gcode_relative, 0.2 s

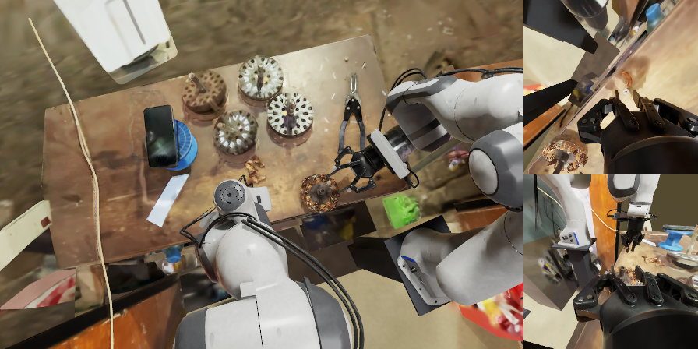R 290 -81 98, -16 95 -28, 99 16 0, 51. L 327 199 13, -5 0 -100, 85 53 -4, 36. Camera 241 167 1133, 15 -6 -99, -39 -92 0

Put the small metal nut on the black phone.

T1 G91 G1 X0.0 Y0.0 Z0.0 A0.0 B0.0 C0.0 S50.7
T2 G91 G1 X-0.8 Y0.9 Z0.2 A-0.1 B-0.1 C0.0 S0.0
